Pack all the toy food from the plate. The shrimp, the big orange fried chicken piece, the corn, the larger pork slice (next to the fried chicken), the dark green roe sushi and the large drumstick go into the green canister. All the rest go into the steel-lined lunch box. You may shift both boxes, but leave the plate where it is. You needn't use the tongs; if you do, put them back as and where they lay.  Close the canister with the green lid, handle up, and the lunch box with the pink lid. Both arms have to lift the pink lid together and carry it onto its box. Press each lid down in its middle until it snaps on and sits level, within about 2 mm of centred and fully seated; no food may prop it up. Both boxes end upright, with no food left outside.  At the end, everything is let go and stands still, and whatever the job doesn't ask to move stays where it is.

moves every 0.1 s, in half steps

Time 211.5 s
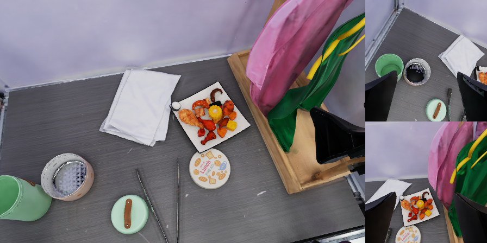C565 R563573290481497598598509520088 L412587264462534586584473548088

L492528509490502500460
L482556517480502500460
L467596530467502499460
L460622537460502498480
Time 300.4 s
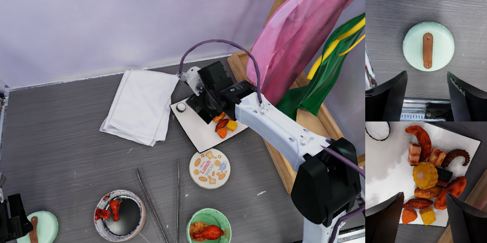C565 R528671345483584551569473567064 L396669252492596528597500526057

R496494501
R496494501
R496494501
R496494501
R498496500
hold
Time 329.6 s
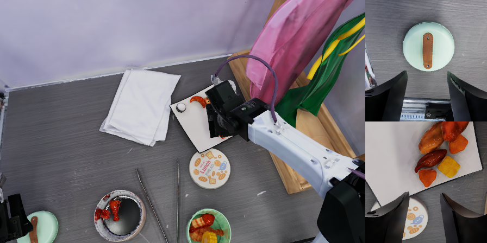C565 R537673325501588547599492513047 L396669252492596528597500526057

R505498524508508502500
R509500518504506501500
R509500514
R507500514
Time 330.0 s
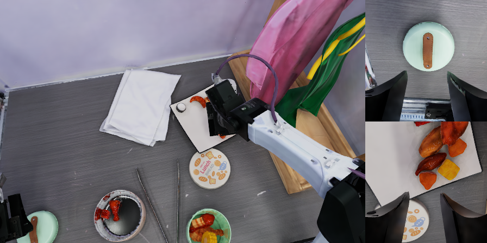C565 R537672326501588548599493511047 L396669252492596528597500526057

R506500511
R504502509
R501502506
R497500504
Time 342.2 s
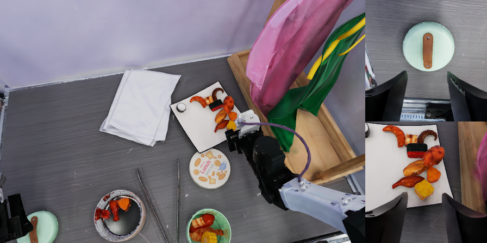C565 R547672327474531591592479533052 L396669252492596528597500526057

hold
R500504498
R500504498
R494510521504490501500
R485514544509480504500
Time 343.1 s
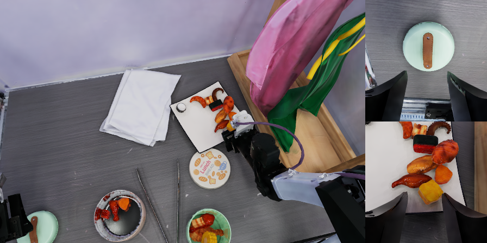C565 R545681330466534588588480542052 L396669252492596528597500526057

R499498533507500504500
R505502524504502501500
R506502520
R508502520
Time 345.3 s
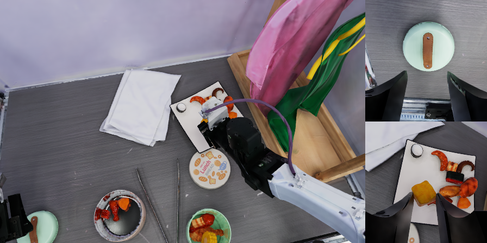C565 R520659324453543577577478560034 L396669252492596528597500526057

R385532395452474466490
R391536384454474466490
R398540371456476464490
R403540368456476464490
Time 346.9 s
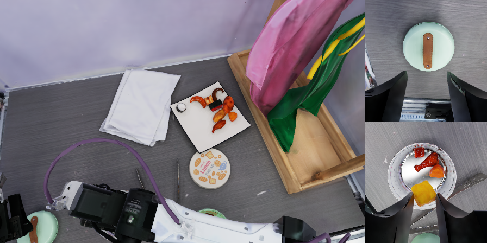C565 R460661262448585513523499597033 L396669252492596528597500526057

R525510487494504489490
R525510489496504489490
R523508488496502489490
R516506491498502491490
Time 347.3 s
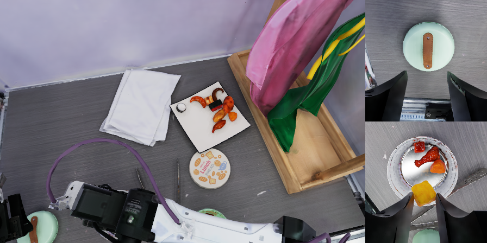C565 R463662261452587512525500597033 L396669252492596528597500526057

R510502492
R503500495
R497498495
R495496497
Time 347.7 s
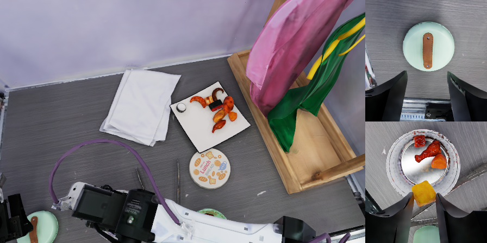C565 R464663260454588512525500597033 L396669252492596528597500526057

R494496499
R496496501
R498498502
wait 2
R500520500
R502540498
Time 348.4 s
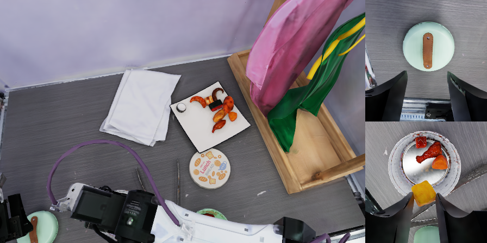C565 R463662260453588512525500597033 L396669252492596528597500526057

R504560499
R509572498
R504566499
R498560502503500507490
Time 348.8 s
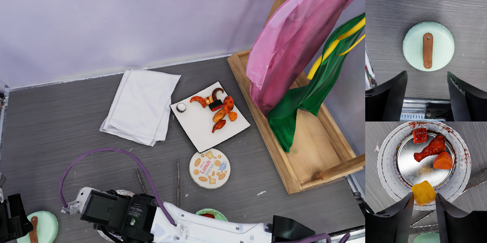C565 R466673259456589511525500597033 L396669252492596528597500526057

R495540503502500509490
R493522503502500509490
R493504503503500507490
R496500501503500507490
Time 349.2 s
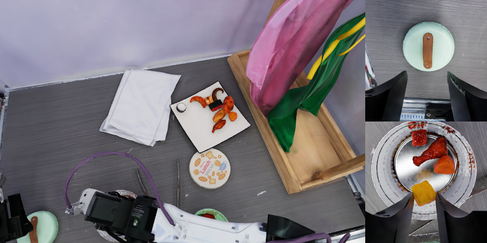C565 R465676259454588511525500597033 L396669252492596528597500526057

hold
R502504500
R504500501502500502514
R500492502502500502511
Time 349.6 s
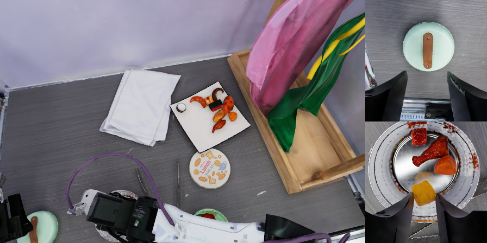C565 R465678259454588511525500597038 L396669252492596528597500526057

R500488502502500502511
R500488502
R500488502
R500490500
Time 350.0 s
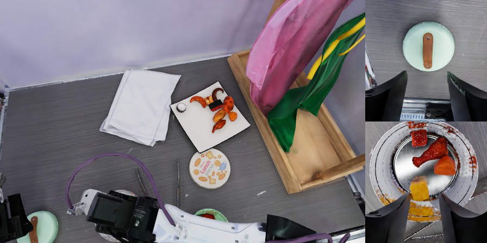C565 R465678259453588512525500597044 L396669252492596528597500526057

R506452499
R511416498
R508396502502502500500
R498388508505502505500
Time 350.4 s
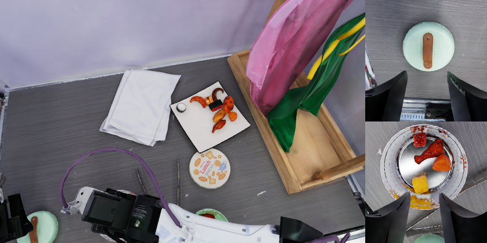C565 R464667260451586513525500597044 L396669252492596528597500526057

R518420542514518509505
R541460576520534510505
R581488613529552508500
R601500641532564511500
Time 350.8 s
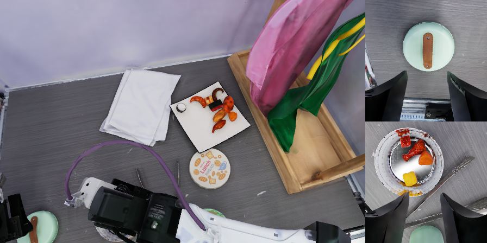C565 R472659266449582527536492593048 L396669252492596528597500526057

R609496663538572514500
R608490667539574518500
R603488662541572521500
R604490658541572521500
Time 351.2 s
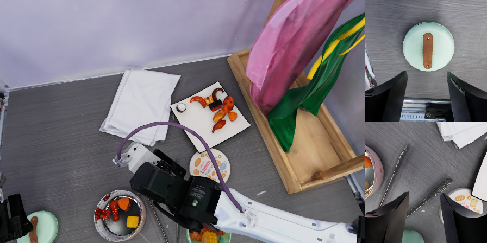C565 R490659288459572556565480573048 L396669252492596528597500526057

R606504659541570519500
R610514658540572516500
R613516656541572517500
R615510654541572517500
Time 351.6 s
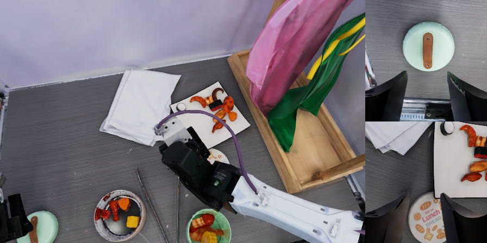C565 R506662306475560576584474548048 L396669252492596528597500526057

R616508653543570519500
R618514651543570517500
R618524649541570517500
R619532647540570514500
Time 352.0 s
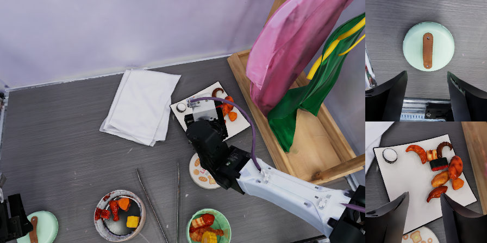C565 R525662330501540592597477508048 L396669252492596528597500526057

R612552621527560508500
R607566596516552501500
R571552560508534500500
R537532536506520499500
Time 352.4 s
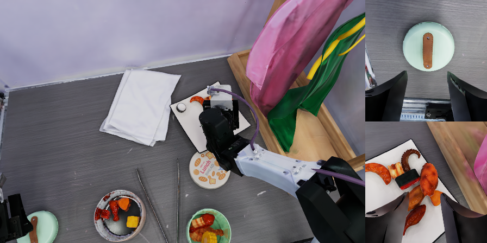C565 R539669342521534592596477486048 L396669252492596528597500526057

R514512523506512501500
R506508520505508503500
R507514518502508500500
R505516515502506500500
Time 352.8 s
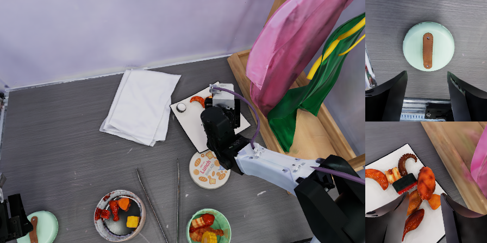C565 R540669344524531592596478482048 L396669252492596528597500526057

R505516513
R505514507
R503504505
R501498504
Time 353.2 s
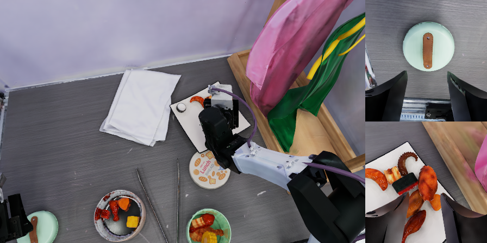C565 R540671345525531592596478481048 L396669252492596528597500526057

R501496504
hold
R504504499
R502504498
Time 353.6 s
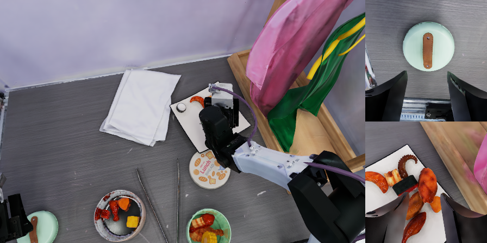C565 R540670345525530592596479481048 L396669252492596528597500526057

R500504498
R500504498
R500504498
R500504498
R500504498
R500504498
R500504498
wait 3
R509508506498496500500
R518516512498494500500
R516526530502492500500
R510536541504490503500
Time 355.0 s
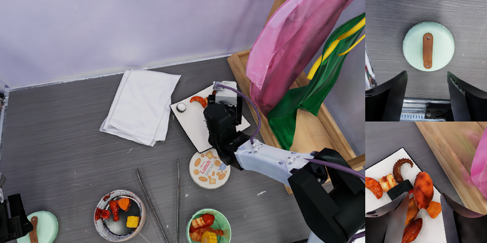C565 R543672348526530592596480479048 L396669252492596528597500526057

R503548537502490500500
R502546531500490500500
R499528524500490500500
R498516520502492500500
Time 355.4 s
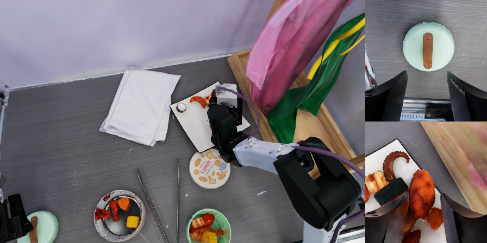C565 R546681352526531592596479480048 L396669252492596528597500526057

R496506511500492500500
R493508505498494498500
R494506501496492497500
R494506501496494497500
R494506501496494497500
R494506501496494497500
R494506501496494497500
R494506501496494497500
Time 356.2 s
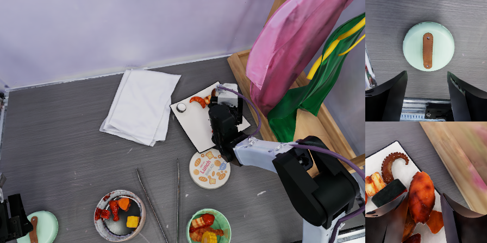C565 R546681353525530592596479481048 L396669252492596528597500526057

R494506501496494497500
R494506501
R496504499498496500460
R498504500498498500460
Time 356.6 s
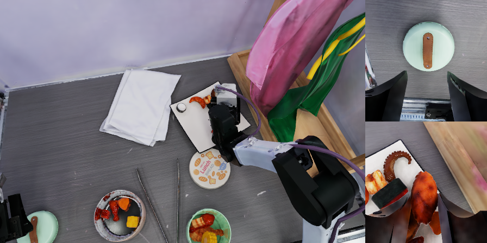C565 R545681353523531592596479483038 L396669252492596528597500526057

R500502500498500500463
R500502500500500500462
R500502500500500500462
hold
R497472473496502499490
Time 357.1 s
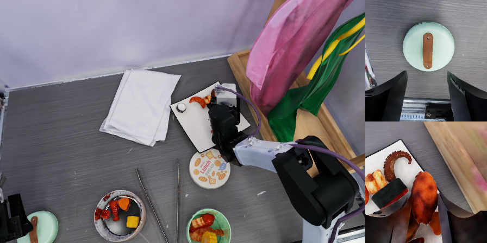C565 R545681353523531592596478483039 L396669252492596528597500526057

R494442448493506496490
R475410421488504498490
R459380404489504502490
R432372384488500508490
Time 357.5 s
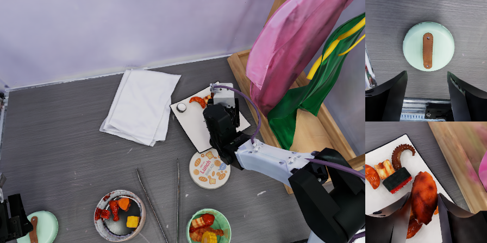C565 R541673344521538590596476487039 L396669252492596528597500526057

R422382374483498511490
R416398370481498510490
R415410366480498510490
R414432364478500510490
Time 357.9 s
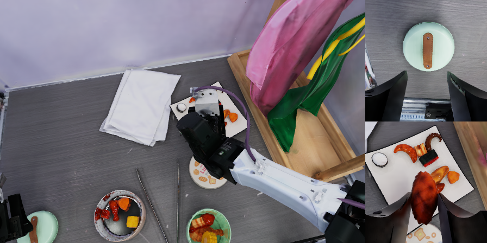C565 R525660329512547588598480497039 L396669252492596528597500526057

R412446363478500510490
R412460361480500510490
R412474363480498508490
R410494363478498506490
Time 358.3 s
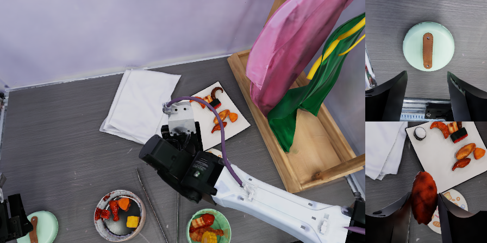C565 R504652307501558582599488507039 L396669252492596528597500526057

R408502363476496505490
R404502362476494505490
R404498362476492507490
R402500363476492507490
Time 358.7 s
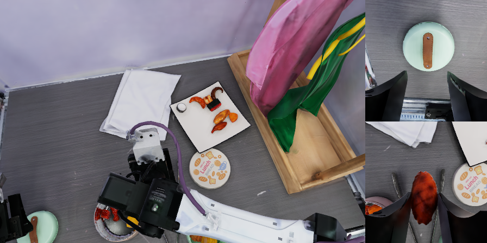C565 R485653287493567574598493516039 L396669252492596528597500526057

R404504364474492507490
R406512364474490505490
R410518363475490503490
R415522378481490504490
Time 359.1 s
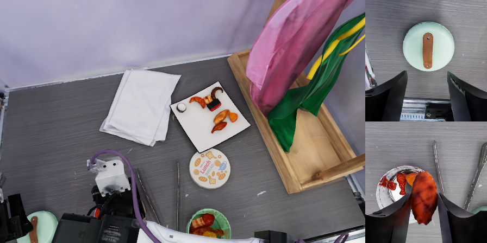C565 R465656267484575564597500524039 L396669252492596528597500526057

R418522393487490505490
R457512432491494502490
R487500463
R513488486
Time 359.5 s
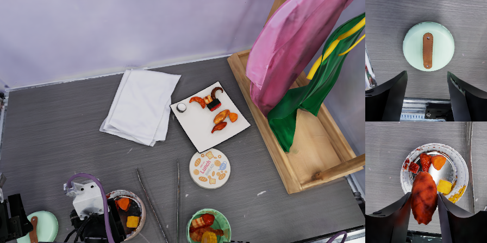C565 R456661257480579558596503529039 L396669252492596528597500526057

R513478497
R509478498
R507480497504504503490
R507480497
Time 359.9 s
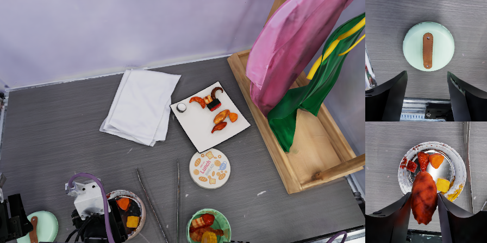C565 R457660256481579558596502528039 L396669252492596528597500526057

R504480499
R500480498
R500480498
R500480500505500503490
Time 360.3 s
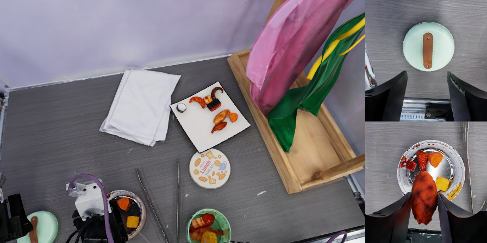C565 R458660256482579558596502527039 L396669252492596528597500526057

R500484502
R499484504
R499486504
R499488504
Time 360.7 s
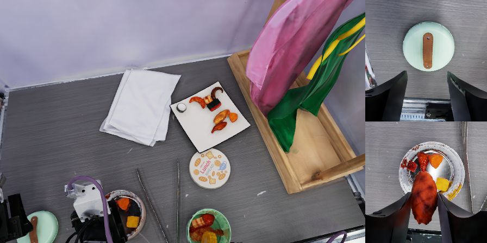C565 R457659256481578560596503527039 L396669252492596528597500526057

R502496502
hold
hold
hold
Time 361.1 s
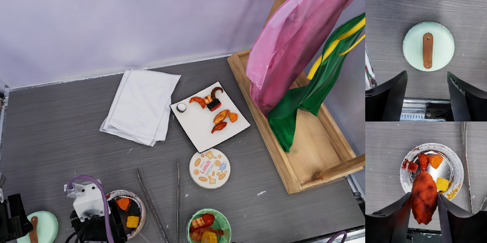C565 R457657256480578560596503527039 L396669252492596528597500526057

R500506500
R500510500
R500510500
R501526504
R503540507499500496490
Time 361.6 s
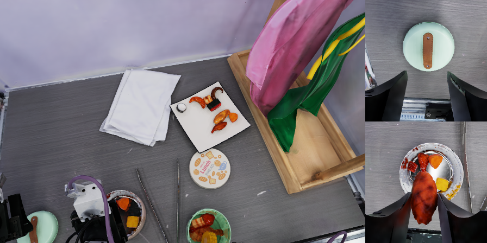C565 R458659256481578560596502527039 L396669252492596528597500526057

R501554504
R491552504498500500490
R487548503
R483546503497500504490
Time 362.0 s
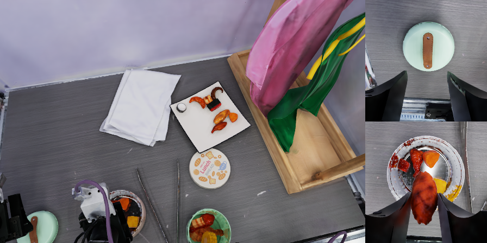C565 R459668256485579560596498527039 L396669252492596528597500526057

R485552501
R486554499498500502490
R488546500
R490532500
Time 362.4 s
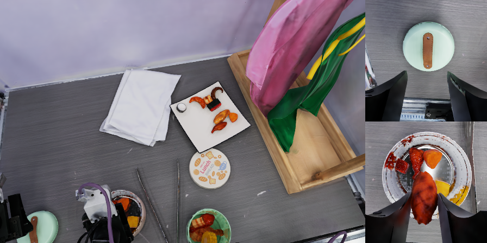C565 R459673256485579560596498527039 L396669252492596528597500526057

R490524500
R494524499
R496524499
R498524500
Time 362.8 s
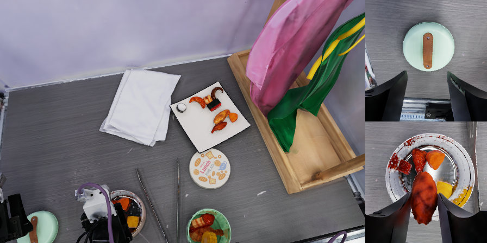C565 R458673256484578560596499527039 L396669252492596528597500526057

R498524500496500497514
R500524498496500497511
R500522498497500495511
R502522498
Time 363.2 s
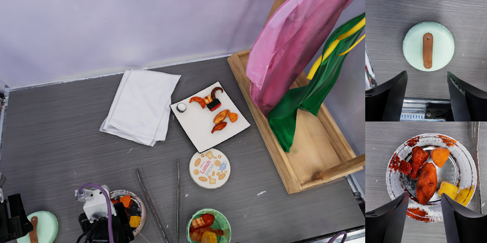C565 R458674256484578560596499527049 L396669252492596528597500526057

R502518498
R500508498
R511468498497500495500
R521434498498500491500
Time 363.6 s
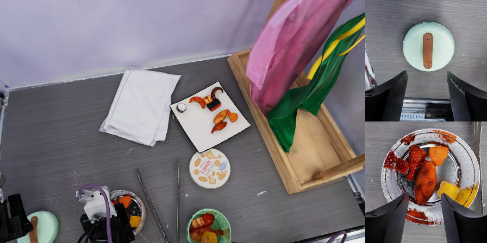C565 R458676256485579559596497527049 L396669252492596528597500526057

R508402500500498500500
R498388502501496506500
R508420530505492507514
R522456562509490508514
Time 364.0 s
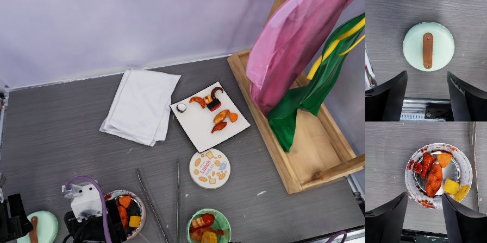C565 R456661256480578559596503529057 L396669252492596528597500526057

R565490599511488496511
R579466631514488503500
R574434646518488514500
R572426646520486514500
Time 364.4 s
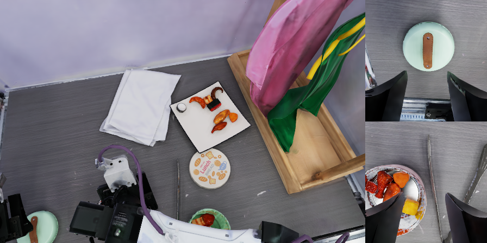C565 R471667272488579560595492530063 L396669252492596528597500526057

R572438637520484512500
R574454634519482508500
R578468635518482504500
R576466636518480504500
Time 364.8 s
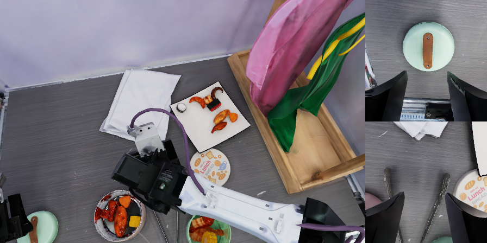C565 R489665296487576564594489532063 L396669252492596528597500526057

R574466638519480506500
R574466636521480506500
R576480636522480504500
R574492636520480502500
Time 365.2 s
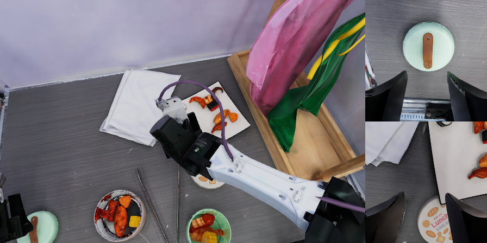C565 R506668317488574566593485534063 L396669252492596528597500526057

R571488641522480502500
R568480645524480503500
R570484645524482503500
R575502642520482500500
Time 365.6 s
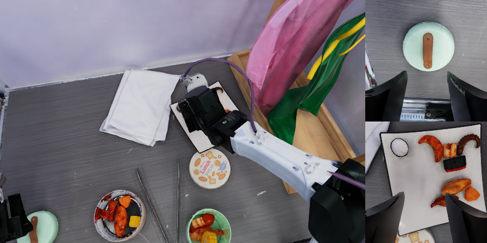C565 R519668336487570570592483535063 L396669252492596528597500526057

R573520619513488497500
R571524602509494498500
R533500570512492500500
R502476549515492505500
